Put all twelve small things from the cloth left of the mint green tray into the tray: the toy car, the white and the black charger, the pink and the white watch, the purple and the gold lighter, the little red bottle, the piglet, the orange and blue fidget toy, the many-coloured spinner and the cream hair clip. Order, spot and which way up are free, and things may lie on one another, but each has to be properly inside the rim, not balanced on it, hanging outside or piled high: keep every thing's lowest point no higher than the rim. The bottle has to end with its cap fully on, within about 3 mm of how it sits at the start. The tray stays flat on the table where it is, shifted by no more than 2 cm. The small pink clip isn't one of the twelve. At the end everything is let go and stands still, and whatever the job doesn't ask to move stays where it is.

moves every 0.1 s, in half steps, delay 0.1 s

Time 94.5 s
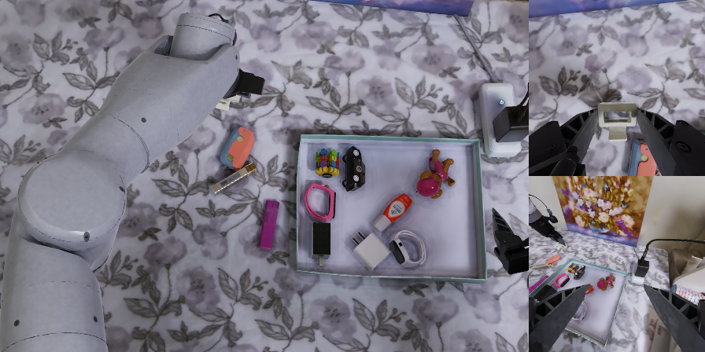C571 R584726320480556580597497526078e621663199 L482766381507595530597501476049e447672299

L520450489
L510480500
L500500500
hold
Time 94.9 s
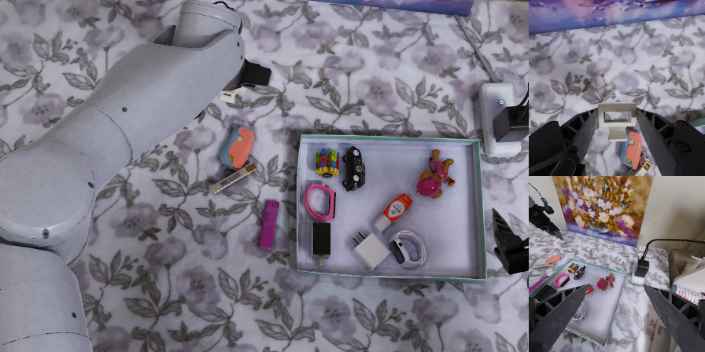C571 R584726320480556580597497526078e621663199 L484758380508595530597500476049e442667299

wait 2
L524500488
L547500478
L563500473
L561500474
L561500474502504499490
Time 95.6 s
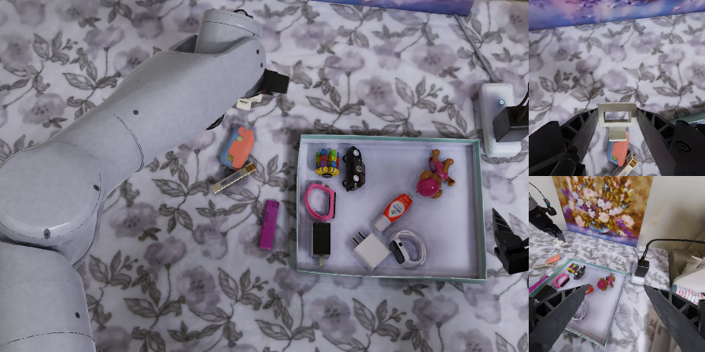C571 R584726320480556580597497526078e621663199 L492758376507595530597500476049e444668299

L563500473
L560500473
L560500473
L560500473
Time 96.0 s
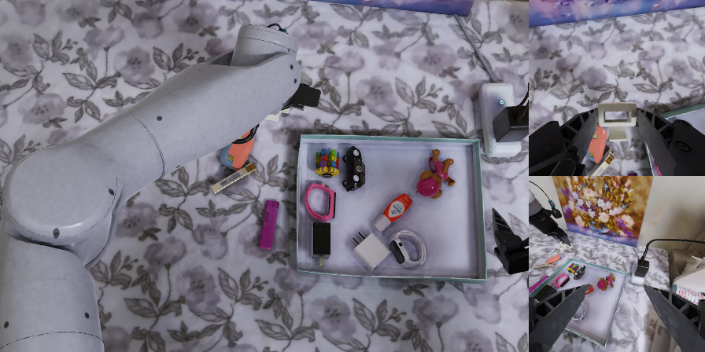C571 R584726320480556580597497526078e621663199 L505758371508595531597500475049e448669300

L560500473499504498490
L560500473
L558500474
L560500473
